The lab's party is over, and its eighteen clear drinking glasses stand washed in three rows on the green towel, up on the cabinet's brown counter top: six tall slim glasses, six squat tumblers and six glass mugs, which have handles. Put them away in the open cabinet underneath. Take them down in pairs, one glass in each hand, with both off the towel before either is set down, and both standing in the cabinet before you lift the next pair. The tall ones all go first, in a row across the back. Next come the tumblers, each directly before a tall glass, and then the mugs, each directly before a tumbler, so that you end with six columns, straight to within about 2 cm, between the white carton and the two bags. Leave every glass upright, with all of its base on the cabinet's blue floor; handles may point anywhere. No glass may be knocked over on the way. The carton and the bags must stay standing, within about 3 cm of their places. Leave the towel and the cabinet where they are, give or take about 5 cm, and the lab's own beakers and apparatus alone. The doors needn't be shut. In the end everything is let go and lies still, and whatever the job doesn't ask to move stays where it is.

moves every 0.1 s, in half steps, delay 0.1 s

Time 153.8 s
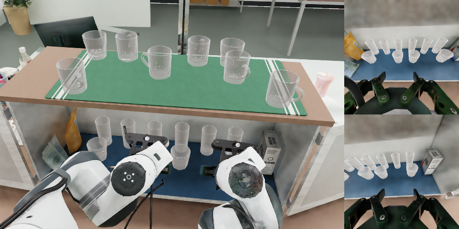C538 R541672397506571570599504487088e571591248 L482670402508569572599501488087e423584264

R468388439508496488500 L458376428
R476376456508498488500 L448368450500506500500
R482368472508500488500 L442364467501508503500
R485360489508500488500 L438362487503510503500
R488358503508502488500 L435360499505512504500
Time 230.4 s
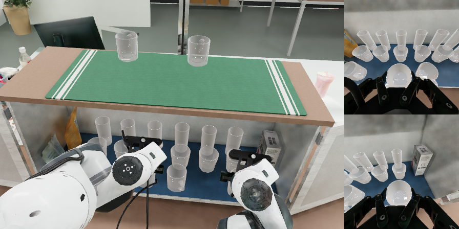C538 R561688406515567573598501478073e565592263 L478689415506574567600500490073e431582287

R504500502
R504500502
hold
R503500503
R501500503 L500500496
R500500504 L500500496
R501500503 L500500496
L500500496
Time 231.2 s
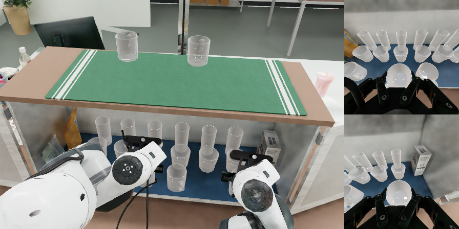C538 R562688406516566573598500478073e564592262 L478689415506574567600500491073e431582287

L500500496
L499500497
L499500497
L499500497
hold
R500508513 L499508511
R503516528 L502516525
R506528540 L502528538
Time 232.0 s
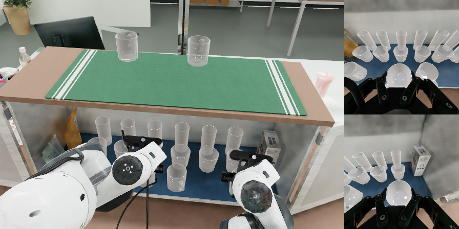C538 R562688406517566573598500478073e564593263 L477689415506574567600500491073e431582288

R506536549 L505538546
R504536550 L511540549
R499534541 L512538541
R493530530 L514536533
R488524521 L513534524
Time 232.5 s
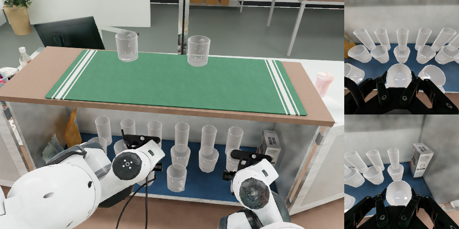C538 R565694412519566573597499476073e561594271 L477693420506575566600500491073e433583294

R486522516 L513532519
R487518514 L511530518
R489516515 L511528520
R489516515 L511528520
R491514516 L511528520
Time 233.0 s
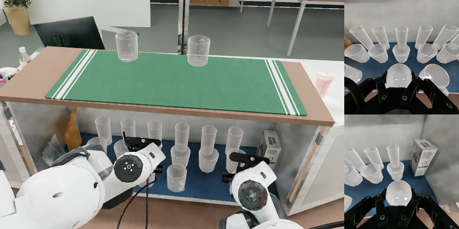C538 R565697413518566573597499477073e560595274 L477697421506575566600500490073e434585295

R489510515 L510524518
R489506515 L510520518
R489502515 L510516516
R489500515 L510514516
R489500515 L510514516
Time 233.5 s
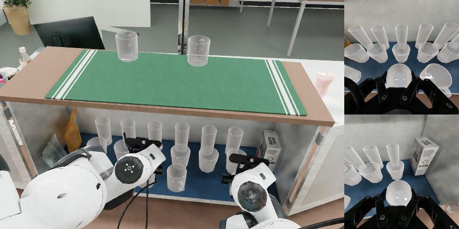C538 R565699413518567572597499477073e560596276 L477698422506575566599501490073e435586296

R489500515 L509514515
R492500512 L507514514
R494500508 L504510511
R497498503 L504506506
hold
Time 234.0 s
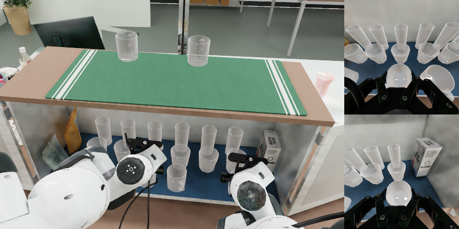C538 R564699415517566573597500478073e559596278 L478700424506574567599501490073e436588298

R497498497 L503498499
R498498495 L500496496
R498500495 L497496497
R500500496 L497496497
R500498496 L497496497
R500498496 L497496497
R500498496 L497496497
R500498496 L497496497
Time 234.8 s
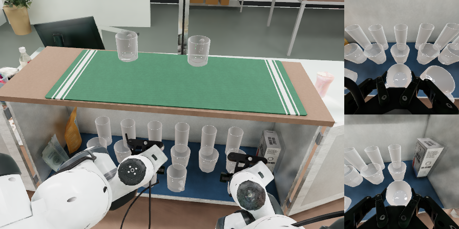C538 R564699415517566573598499478073e559596278 L478700424506574567600500490073e437590298

R500498496 L497496497
R498500495 L497496497
R498500495 L497496497
R500500496 L497496497
R500500496 L497498497
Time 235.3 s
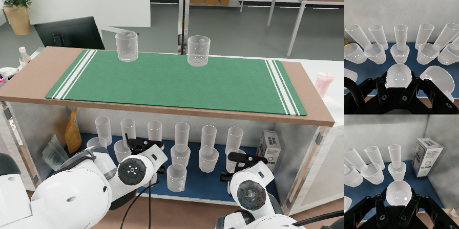C538 R563699415517566573598500478073e559596278 L479700424506574567600500491073e437589298

L495500496
R502500496 L495502496
R503500497 L495502496
R505502498 L499502497
R505502498 L501500498
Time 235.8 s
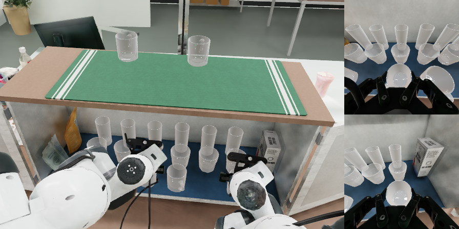C538 R563699415516566573598500478073e560595278 L478700424506574567600500491073e437589298

R505500498
hold
hold
hold
hold
R499498502500500500515 L500500500500500500514
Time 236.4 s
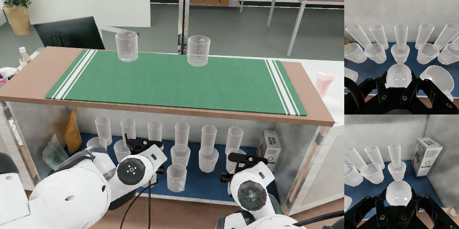C538 R564699415517566573598500478073e560595278 L478700423506574567600500491073e437589297

R499498502500500500515 L500500500500500500514
R499498502500500500515 L500500500500500500514
R499500502500500500511 L500500500500500500511
L499504497
L499506497
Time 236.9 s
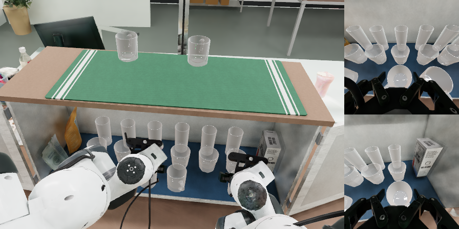C538 R563699415516566573598500478088e560595278 L478699424507574567600499491087e436589297

L499506497
L499506497
L499506497
L499506497
L499506497
R499490488 L500492487
R495478478 L498476475
R490458458 L497450454
R490444440 L494430436
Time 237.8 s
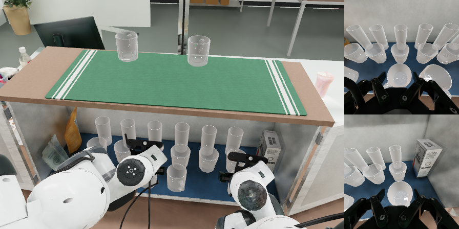C538 R563697414516566574598500479088e561595275 L479699422507574567599500490087e435588295

R479422425500498500500 L501410417
R470408416 L507400402496496498500
R458396415499496502500 L513390398495494498500
R450386418499494502500 L517386400497494497500
R446378425503494499500 L513378409497494497500
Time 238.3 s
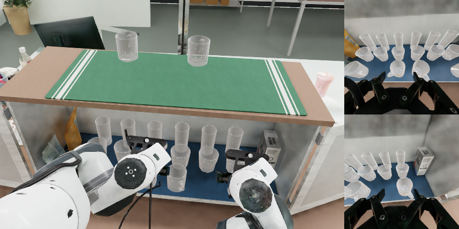C538 R555682401512568573599501483088e568591255 L481681407507574567599502488087e426580278

R449372433504494495500 L507372417500494496500
R451364444508496493500 L496364432500496496500
R453358454510498493500 L489360442
R450350466510500493500 L477356459499500497500
R445344475510502493500 L469352471500504500500
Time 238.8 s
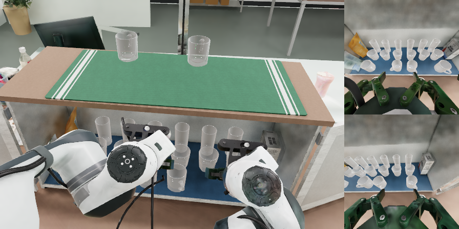C538 R543660387505570571600502491088e582589237 L483656392508574567599499489087e409573261

R445338486510502493500 L460350486502506501500
R444336492510504493500 L454350494504506502500
R446336502510506493500 L447350500505506504500
R448336509507508494500 L446346504505508504500
R450334517507510494500 L445338506506508505500
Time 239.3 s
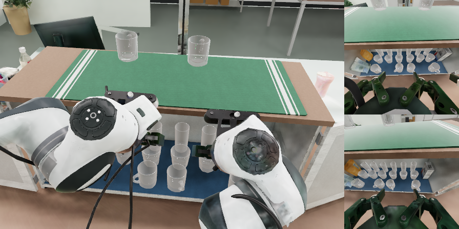C538 R531633383502570571600502495088e586589233 L477629389513575565599497484087e393568256

R453334527507512494500 L446330504509506504500
R452336533507512494500 L445328506511506505500
R451338535505510494500 L444326507511506505500
R451340544502510495500 L444332523510506507500
R451340550501508498500 L445336539508508506500
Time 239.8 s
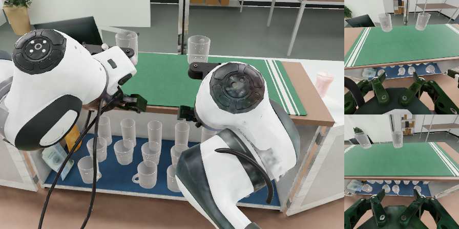C538 R521605385504569572600501494088e581586240 L467602391518574565597497478087e384566254

R459348576500506500500 L449354569506508505500
R467358597500502500500 L456372596505510504500
R478394606 L472408610503508503500
R489424607499498497500 L484438618500508504500
R495444601500496496500 L491454617500506504500
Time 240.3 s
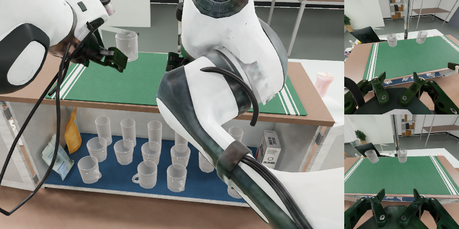C538 R515583397503569572600502494088e577579258 L459581401521572566596498472087e381563259

R498460572501498494500 L498460591503504503500
R501472571502498495500 L500462590505504502500
R503480574503496493500 L500464592507504503500
R508484587503496493500 L497466602508506502500
R507484576504496495500 L499468588508504502500
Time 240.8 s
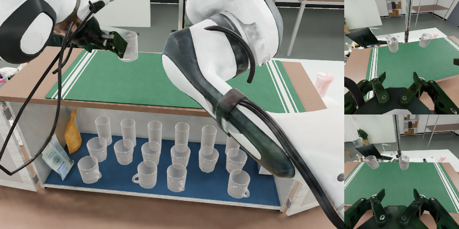C538 R516577414500571571600502498088e576575274 L457580418523574563595498468087e382556275

R508484583506496496500 L501470593506504501500
R509486586505494498500 L503470598507504503500
R508488594505494498500 L504468607507504503500
R505488579505494498500 L505468590508504502500
R505488581504494500500 L502468596506504501500
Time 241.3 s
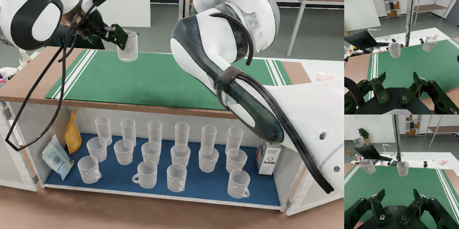C538 R520577429499570571600500501088e576574286 L456581433525574562594499465087e382553289

R500490581504494500500 L502468597506504501500
R498492582502492501500 L501466599507504499500
R498492576502494501500 L501464593507504499500
R498490567504494502500 L501464584507504499500
R496490553 L500462572507504499500
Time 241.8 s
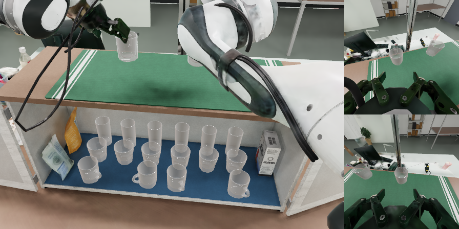C538 R523578443497570571600500505088e577575297 L456582447526575561592499462087e380552303

R493492543 L500460562509502500500
R490494537 L497460554509502500500
R491494533503498499500 L497460545509500500500
R492496532 L494462541509500500500
R495498531 L493462539509500500500
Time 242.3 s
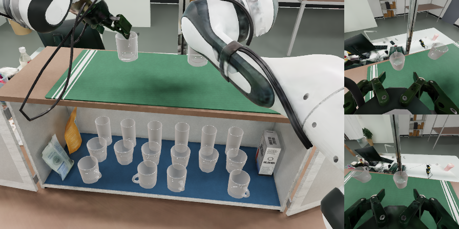C538 R523577449495570571600501507088e578576303 L457582455528574561591498460087e379553312

R496500529503498499500 L493462539507498499500
R496502529 L492462541509498500500
R494502523 L492462536507498499500
R493500521 L493462530507498499500
R492500518 L492462523507498499500
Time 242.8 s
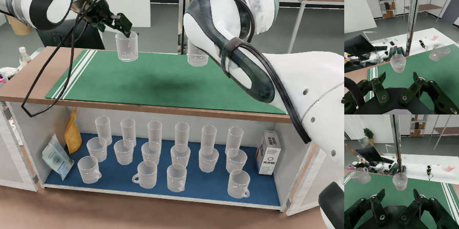C538 R524577451493570571600501508088e579577306 L457583458529574561591499459087e378554316

R491502516 L491462520506498501500
R493502516 L492462518508496502500
R493502516 L490462517508496502500
R495502515 L492468514504496500500
R497502512 L493480510
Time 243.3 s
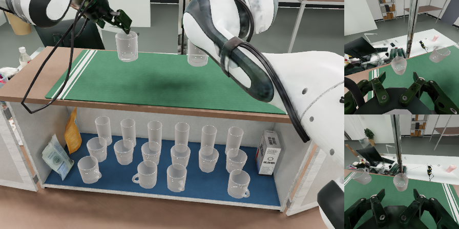C538 R523577452493570571600501509088e579577307 L456579460529573562591500458087e378554317

R498502505 L498494505
hold
L502504496
R502498495 L500504496
R504498495 L500502496
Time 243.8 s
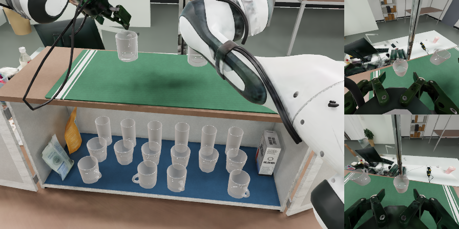C538 R522577454494569572600499508088e577579309 L456578461528572563592499460087e377554318

R506498496
R505498498
R503498497
R503498497
R502498496
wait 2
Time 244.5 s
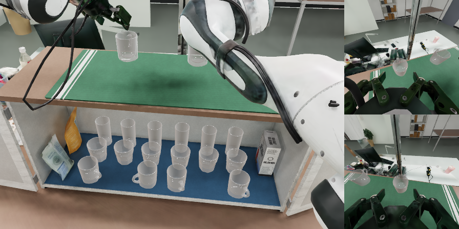C538 R523577454495569572600500508088e578579309 L456578461528572563592499460087e377554319

R500500496
R499500497
R497502497
R497502497
R497502497
R498518514 L505516513
R497534531 L511532529
R498552552 L519552546
R500560568 L529564557
R501548566 L531554554500504496500
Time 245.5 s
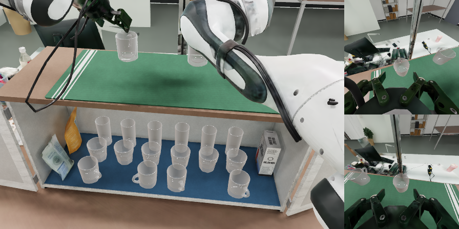C538 R523581455493571570600502508088e578579310 L456582463525573564592502462087e377555321

R496540566507500494500 L532542554502506492500
R490532559509498495500 L530530551502506492500
R488526554509498495500 L527524547503504493500
R490518546509498495500 L524514539502502495500
R492514542509498495500 L524512535502502495500
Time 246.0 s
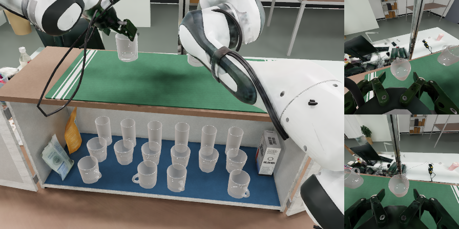C538 R523589462494572569600502507088e577583316 L458590469525574563592502461087e376558329

R492512541508498497500 L523512532502504495500
R492514541508498497500 L520512533502504495500
R494514541508498497500 L518514532502502495500
R493510539508498497500 L517510530502502495500
R493510539508498497500 L519510531502502495500
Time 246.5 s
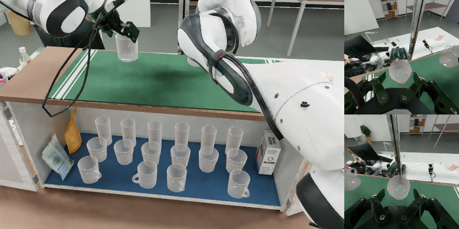C538 R523592465495572569600501507088e577585319 L460593472525574563592502461087e376559333

R493512539508498497500 L519510531502504495500
R494510537508498497500 L518510528502504495500
R494508532507498499500 L517508525502504495500
R494504528507498499500 L516504523502502495500
R495502526507498499500 L514500522504502495500
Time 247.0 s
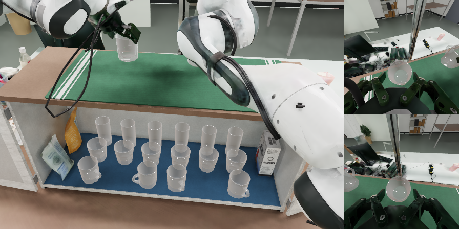C538 R523593467495572569600501507088e577587321 L460594474526574562592501461087e376560335

R495502526507498499500 L515500520504502495500
R495502526507498499500 L512502517502502495500
R496502523507498499500 L508502512
R499502517505498498500 L504502506
R498500508
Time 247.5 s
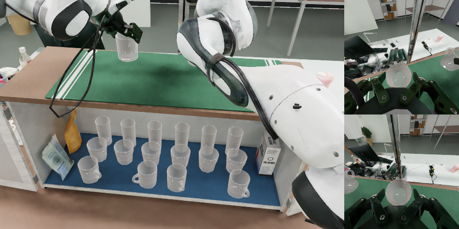C538 R522593469494570571600501507088e577588322 L462595476528573563592500460087e376561337

hold
R499496497 L499496497
R500496496 L497498497
R502498496 L497498497
R503500497 L497500497
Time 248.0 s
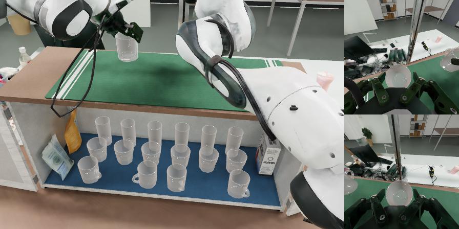C538 R521594470495569572600500508088e577589323 L463594476528572563592499460087e376562338

R503500497 L496500498
R503500497 L496500498
R503500497 L497500497
R503500497 L497500497
R503500497 L497500497
R503500497500500500460 L497500497499500502460
R503500497500500500460 L497500497499500502460
R503500497500500500460 L497500497499500502460
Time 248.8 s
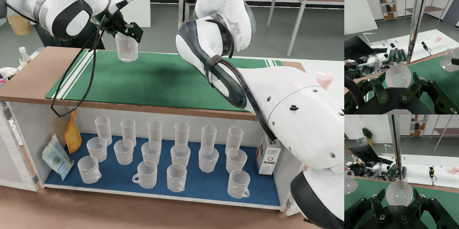C538 R522593470494569572600500508080e577589323 L463594476528572563592499460080e376562338

R502502496498500499460 L497500497499500502460
R500502496498500499460 L497500497499500502460
R500502496498500499460 L497500497499500502460
R500502496 L497500497
R500502496
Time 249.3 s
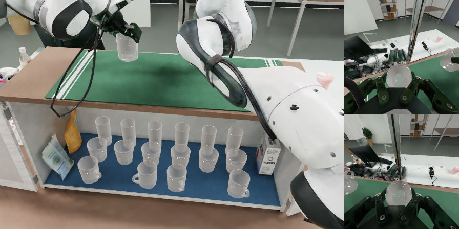C538 R522593471494569572600500508074e577589323 L462594476528572563592499460074e376562338

R500502496
R500502496
R500480485 L499478493
R500460476 L500454487
R502436448500504500490 L501428459501496498490
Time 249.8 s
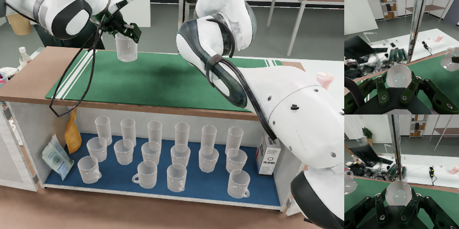C538 R522593470494569572600500508074e577589323 L462594476527573563592500460074e376561337

R504414429 L507406433502494496490
R507422417503506499490 L510418410500492496490
R510442415503510499490 L510440397498490495490
R515464419501512498490 L507468393498488495490
R517482444501512498490 L502490419498490495490
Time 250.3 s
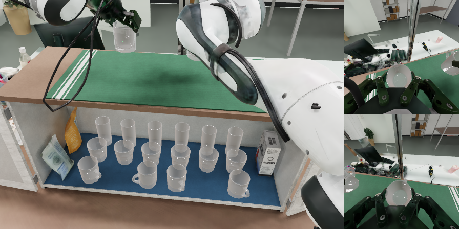C538 R520582458493570571600501509074e577582314 L463581466524572565593503463074e378557328

R517488448503512497490 L496504421498488495490
R517488448505512498490 L495508419497488492490
R516484441507512499490 L500508410497486492490
R510480454507510499490 L498504427499488493490
R508480449509510500490 L498502422501488494490
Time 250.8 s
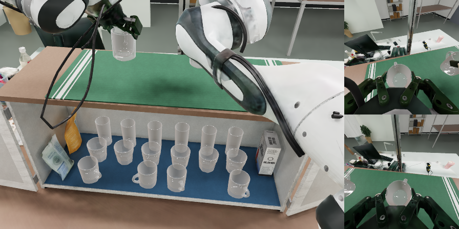C538 R521582446496572569600500506074e576578301 L464580450520573565595502468074e380553312

R511480448509512500490 L501502417501488494490
R511478441512512499490 L502502409501488494490
R507476455512510499490 L501502426501490494490
R504476447512510499490 L502502419501490494490
R506476443512512499490 L504502414499488493490
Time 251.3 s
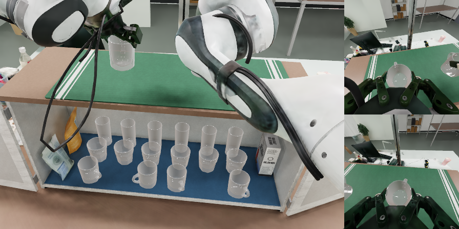C538 R522583434498573568600500503074e576575289 L464581435516573567597503474074e382553297

R507474433513512500490 L506504406499488493490
R506472448513512500490 L504500423499490493490
R507470442513512500490 L503500420501490494490
R509470438514514498490 L503500416500488491490
R509468427515516496490 L506502406500488491490
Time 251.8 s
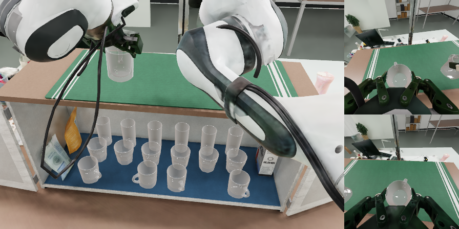C538 R522585420498574567600502500074e578573276 L465581419511572568598503481074e384555282

R510468441516516494490 L506502424499490493490
R510466434519516493490 L505502421501490494490
R514466432519518493490 L506506419499490493490
R517466420519520493490 L510510410499490493490
R516464437519518493490 L510508425499492493490
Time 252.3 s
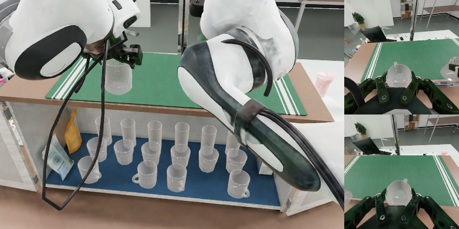C538 R521586406499575566600503498074e581573265 L465582404507573569599503487074e383558270

R516464432519518491490 L510516425501492494490
R515466428519518491490 L509526423501492494490
R518468418519520493490 L510538415499490493490
R517464435519518493490 L508532433499492493490
R517474435520518494490 L508544440501492494490
